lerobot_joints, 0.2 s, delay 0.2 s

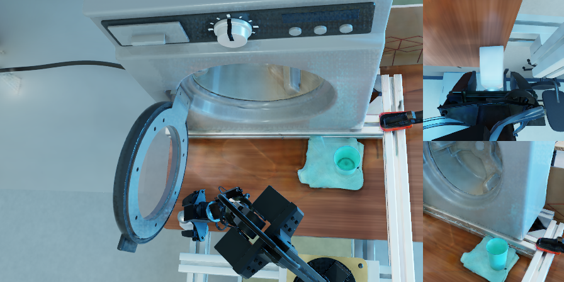R joints 51 14 54 117 36 -155, 113 270 51, -6 71 -70, -100 -9 0, 50. Camera 2 -5 976, 28 24 -93, 8 -97 -23
{"j1.pos": 50.9, "j2.pos": 13.6, "j3.pos": 54.5, "j4.pos": 116.9, "j5.pos": 35.7, "j6.pos": -154.7, "grip.pos": 100}

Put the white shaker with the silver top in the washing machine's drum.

{"j1.pos": 50.9, "j2.pos": 13.5, "j3.pos": 54.2, "j4.pos": 116.5, "j5.pos": 35.3, "j6.pos": -154.1, "grip.pos": 30}
